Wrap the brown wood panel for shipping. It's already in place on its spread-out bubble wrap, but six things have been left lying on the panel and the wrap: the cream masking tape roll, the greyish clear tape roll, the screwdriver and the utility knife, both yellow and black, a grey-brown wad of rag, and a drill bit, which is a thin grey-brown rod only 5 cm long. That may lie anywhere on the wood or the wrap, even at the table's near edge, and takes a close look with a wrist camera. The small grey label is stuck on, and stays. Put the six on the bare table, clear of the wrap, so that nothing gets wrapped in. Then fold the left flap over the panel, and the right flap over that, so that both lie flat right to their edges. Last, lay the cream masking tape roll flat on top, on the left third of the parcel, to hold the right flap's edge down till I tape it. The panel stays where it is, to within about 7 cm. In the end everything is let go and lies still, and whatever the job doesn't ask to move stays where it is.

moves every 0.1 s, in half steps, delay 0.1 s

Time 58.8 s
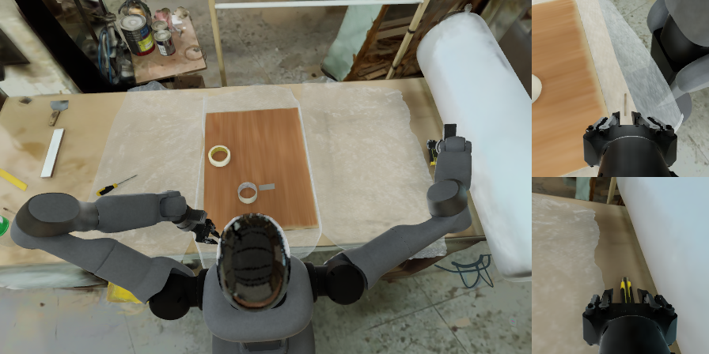C560 R688776454530572563595474484046e624690333 L455792343542590490477500403022e375658312

L508504497
L508504497
L508506497
L510506495500502500500
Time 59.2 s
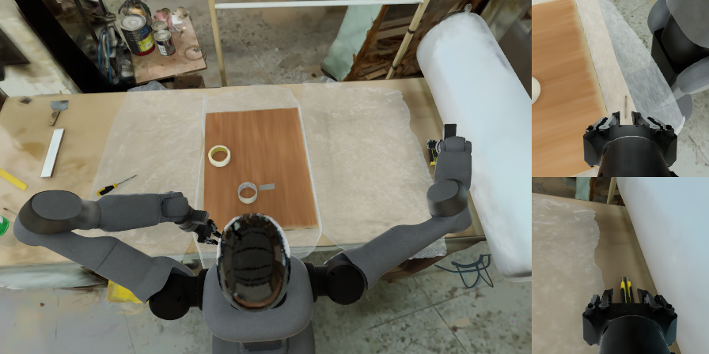C560 R688776454530572563595474484046e624690333 L456793342542590490477500403022e375658314

L508504497
L508506499
L508506499
L508506497
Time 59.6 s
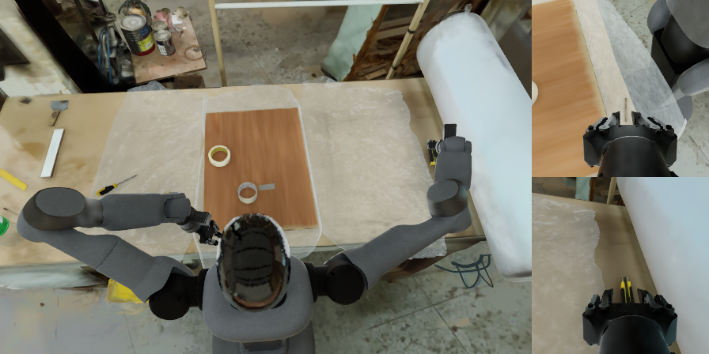C560 R688776454530572563595474484046e624690333 L458794342542590490477500403022e376658316

L506506496
L506506496
L508508497
L508508497
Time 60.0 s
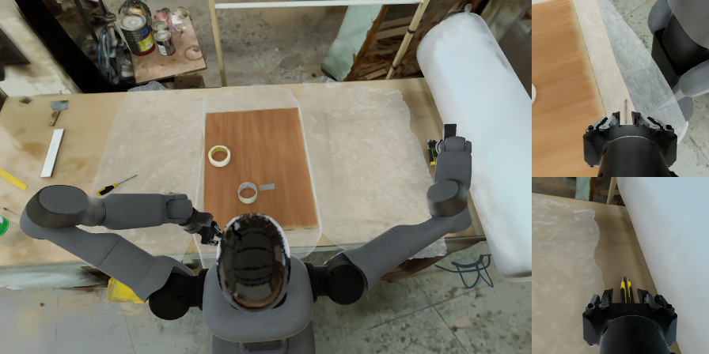C560 R688776454530572563595474484046e624690333 L459795342542590490477500403022e376659318

L506506496
L506506498500502500500
L506508498
L504510498
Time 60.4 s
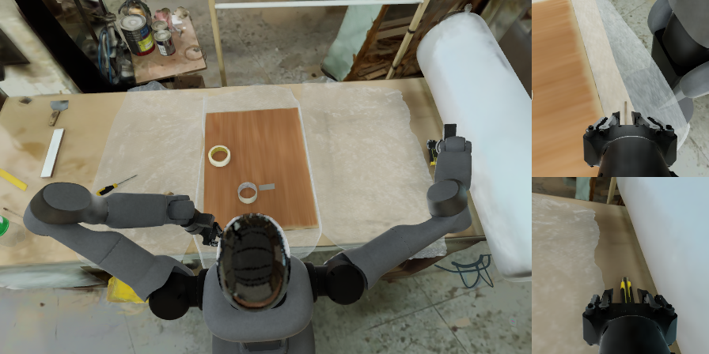C560 R688776454530572563595474484046e624690333 L460797341542590490476500403022e377660320

L502508500
L500508500
L500510502
L500508502
